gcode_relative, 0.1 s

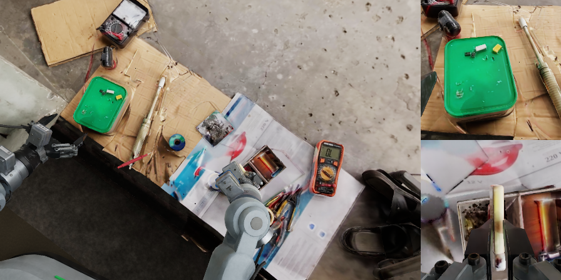R 494 -269 144, 42 9 -90, 80 -50 32, 9. L 418 224 232, 81 -10 -58, -13 -99 0, 101. Camera 361 -217 1198, 17 8 -98, 41 -91 0

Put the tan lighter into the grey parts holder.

T1 G91 G1 X-1.8 Y-1.6 Z-0.3 A-0.2 B-0.2 C0.1 S0.0
